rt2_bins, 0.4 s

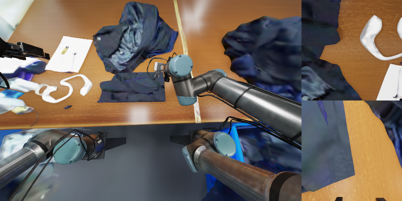R 448 -127 215, 56 -4 -83, 81 -18 56, 40. L 364 442 422, 48 -1 -88, 0 100 -2, 88. Camera 51 7 744, 34 -4 -94, -4 -100 3

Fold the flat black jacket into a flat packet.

0 116 66 177 150 144 97 137 128 128 128 128 128 128 0
